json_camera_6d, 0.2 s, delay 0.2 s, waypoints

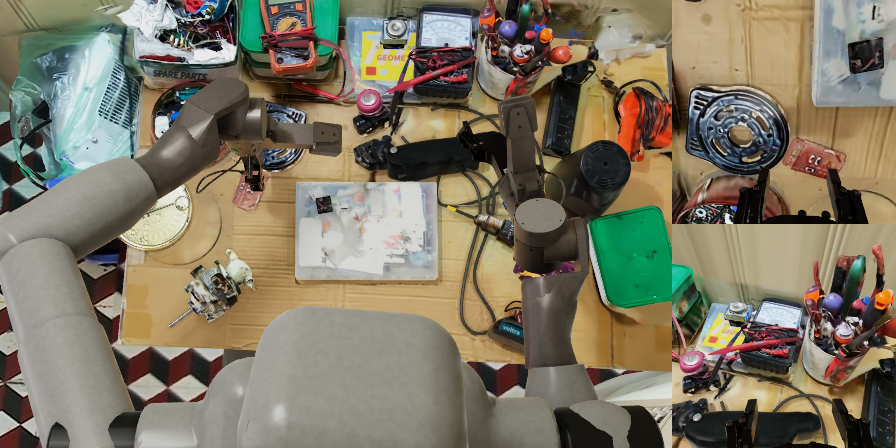R 241 -154 1298, -13 -66 74, 99 -17 2, 70. L -129 -97 1400, 4 22 98, 0 98 -22, 55. Camera 1409, 0 -23 -97
{"right": {"position": [0.241, -0.154, 1.298], "rotation": [-0.114, -0.732, -0.671, 0.985, -0.170, 0.017], "gripper": 0.070}, "left": {"position": [-0.129, -0.097, 1.400], "rotation": [0.999, -0.005, -0.044, -0.004, 0.976, -0.217], "gripper": 0.055}}

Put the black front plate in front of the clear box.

{"right": {"position": [0.241, -0.154, 1.298], "rotation": [-0.114, -0.732, -0.671, 0.985, -0.170, 0.017], "gripper": 0.070}, "left": {"position": [-0.119, -0.115, 1.410], "rotation": [0.999, 0.033, -0.034, -0.039, 0.976, -0.215], "gripper": 0.056}}
